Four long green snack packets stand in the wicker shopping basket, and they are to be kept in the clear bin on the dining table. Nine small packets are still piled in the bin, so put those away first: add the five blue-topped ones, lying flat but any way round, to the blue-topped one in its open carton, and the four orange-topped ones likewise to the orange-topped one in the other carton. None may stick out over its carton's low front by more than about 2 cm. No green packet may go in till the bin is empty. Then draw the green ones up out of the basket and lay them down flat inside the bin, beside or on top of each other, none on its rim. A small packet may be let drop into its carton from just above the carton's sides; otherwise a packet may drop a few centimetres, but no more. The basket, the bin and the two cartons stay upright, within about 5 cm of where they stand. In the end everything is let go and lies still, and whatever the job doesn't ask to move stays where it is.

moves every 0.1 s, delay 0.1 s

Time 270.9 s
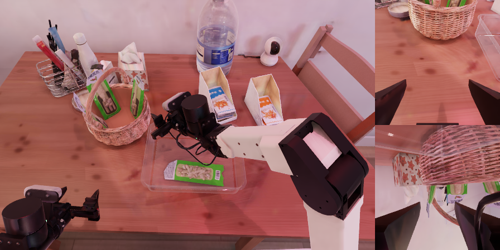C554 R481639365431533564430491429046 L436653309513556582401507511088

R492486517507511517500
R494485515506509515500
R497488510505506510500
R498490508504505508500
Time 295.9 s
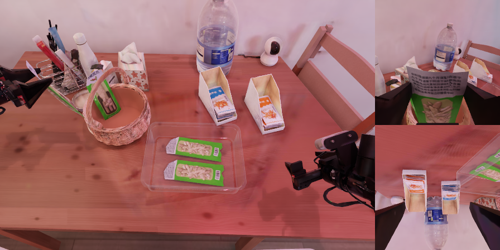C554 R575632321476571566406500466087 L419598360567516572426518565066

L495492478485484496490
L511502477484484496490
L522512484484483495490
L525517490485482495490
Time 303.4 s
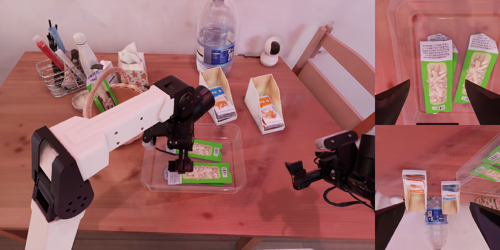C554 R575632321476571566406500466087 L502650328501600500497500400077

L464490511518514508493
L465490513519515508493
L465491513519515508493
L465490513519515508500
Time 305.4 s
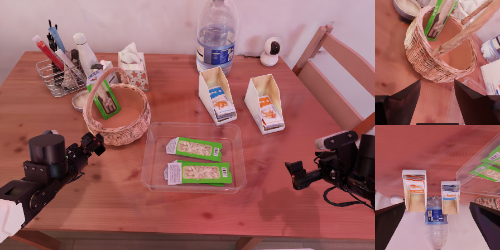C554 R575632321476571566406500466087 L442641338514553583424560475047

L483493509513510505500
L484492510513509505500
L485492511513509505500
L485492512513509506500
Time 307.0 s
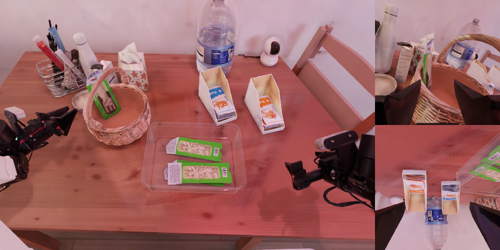C554 R575632321476571566406500466087 L420636367557504582422534553047

L496494517507504503500
L496496518506503502500
L497497514505502502500
L498497508503501501500
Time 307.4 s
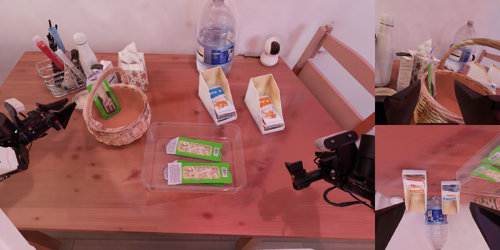C554 R575632321476571566406500466087 L419635372561500579424529558047

L500497507
L502498508
L502499509
L500500509
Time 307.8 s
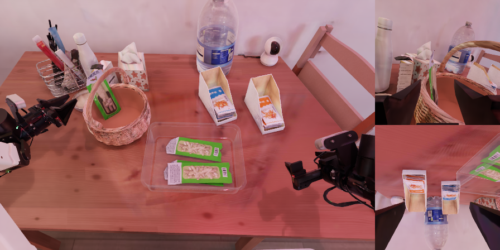C554 R575632321476571566406500466087 L420634375563499578425527561047

L500500510
L499500510
L499501507
L498501504
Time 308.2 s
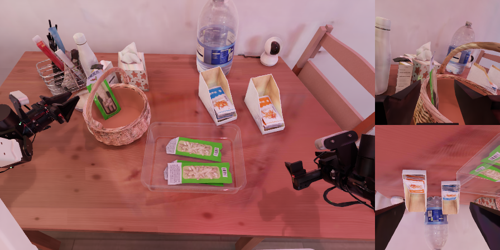C554 R575632321476571566406500466087 L421634377563499578426528561047

L498500503
L497500502
L497500502
L498500502
L498500502
L498500502
L498500502
L497500502
L497500502
L498500502
L498500502
L498500502
L498500502
L498500502
L498500502
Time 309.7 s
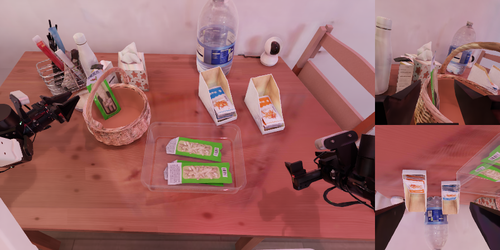C554 R575632321476571566406500466087 L420634378563499578425528560047

hold
hold
hold
L508500512
L517499523
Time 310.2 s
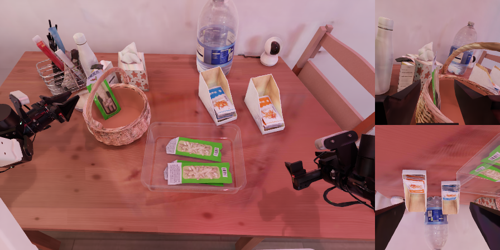C554 R575632321476571566406500466087 L420634379562499579425527560047

L522500526499500500491
L519501525499500500491
L514501520499499500488
L511502516499499500492
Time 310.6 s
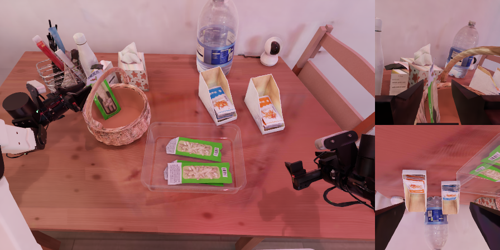C554 R575632321476571566406500466087 L429633388563499578425527561037

L506501511
L503501507
L501501503500500500469
L501501501500500500469
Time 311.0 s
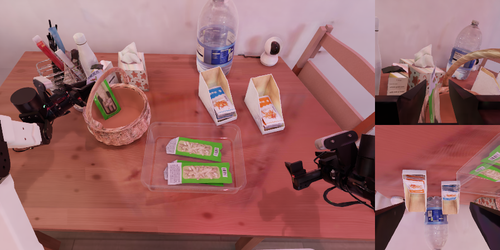C554 R575632321476571566406500466087 L431633391562499578425528560024

L500500500500500500484
L500500500
hold
L500499500
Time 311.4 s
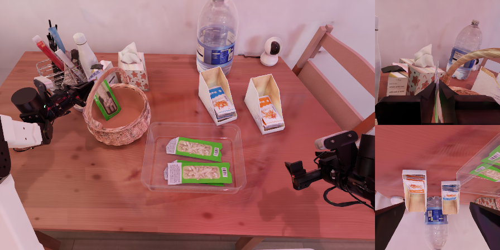C554 R575632321476571566406500466087 L431634392562499578425528560003

L500493500
L500488500
L500473499
L501460498
L501450496
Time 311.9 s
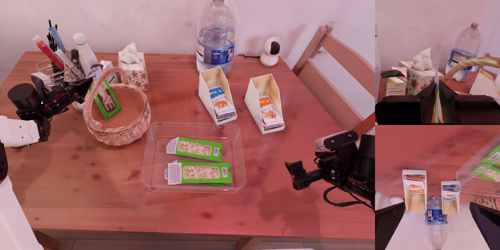C554 R575632321476571566406500466087 L431628391562500578425528560004

L501447495
L501449495
L501451494
L501472496
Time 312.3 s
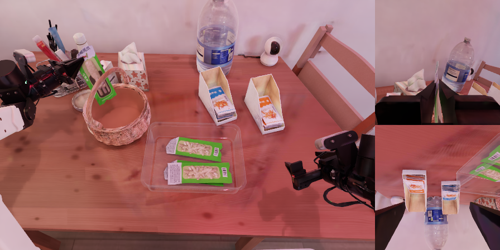C554 R575632321476571566406500466087 L431608390562499578425527560004

L501490498
hold
hold
hold
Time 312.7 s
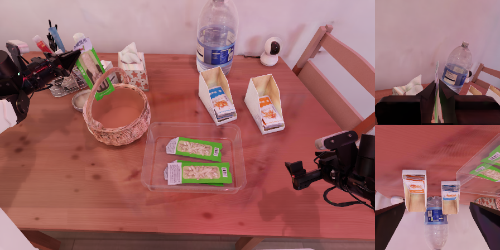C554 R575632321476571566406500466087 L432603389562499578425528560004

hold
L492481487
L485462475
L482451466
L484453465
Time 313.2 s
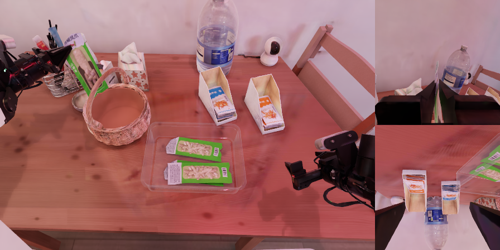C554 R575632321476571566406500466087 L428594384561499579424527559004

L489459464
L491461463
L498467462495498496498
L503473462491494493498
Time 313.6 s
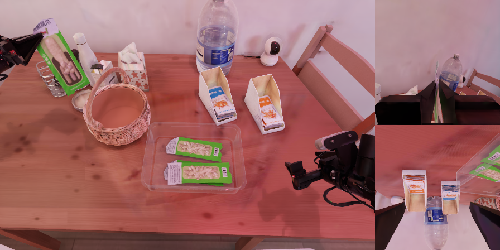C554 R575632321476571566406500466087 L423578370560499580423527558004

L512490467488491491498
L519505473487490490498
L523518483486489489498
L524522488487488490498
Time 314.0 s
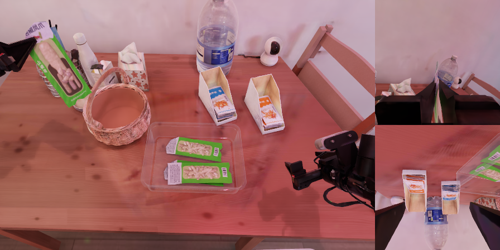C554 R575632321476571566406500466087 L429574358552504585421541546004

L523525493487488490498
L522525496488488490498
L521526498488488491498
L520526498489487491498
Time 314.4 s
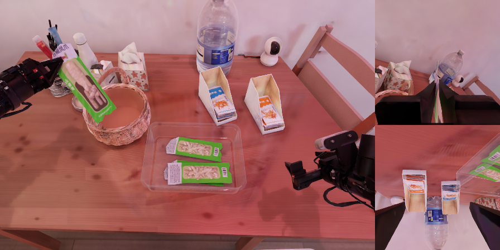C554 R575632321476571566406500466087 L439585355541514590422557527004

L520525499489487490498
L521524499489487490498
L520524499489487490498
L520525499489487490498
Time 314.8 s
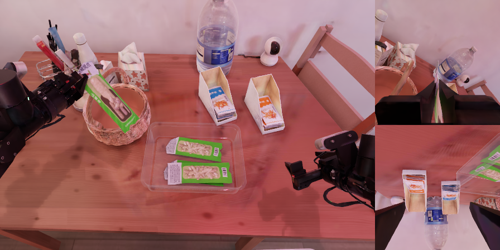C554 R575632321476571566406500466087 L449596354530525592426567506004

L520526499489487490498
L520526499489487490498
L520525500490486490498
L521525500489486490498
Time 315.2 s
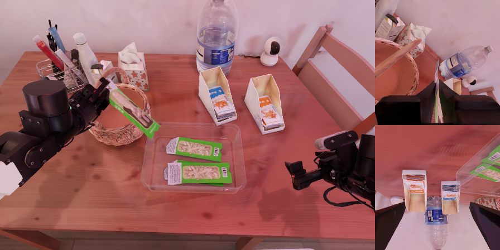C554 R575632321476571566406500466087 L458607354520536591434574485004

L520525499489487490498
L520524499490487490498
L521524499490486490498
L521524499490486489498
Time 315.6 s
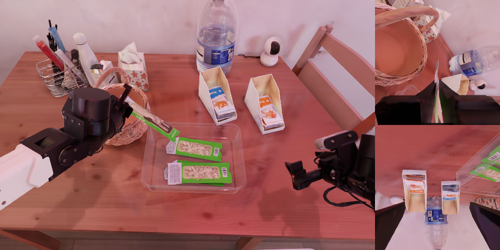C554 R575632321476571566406500466087 L467619353512549586446576465004

L521524499489486489498
L521524500489486490498
L521525499489487490498
L521526499489487490498
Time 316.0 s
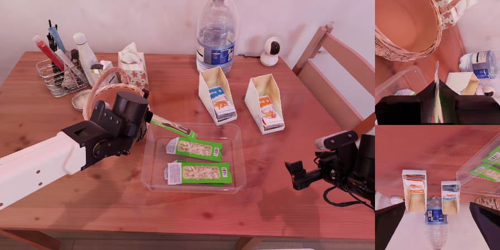C554 R575632321476571566406500466087 L477630352506561579461575446004

L521526499489486490498
L521526498489486491498
L520527498489486491498
L519528498489487491498
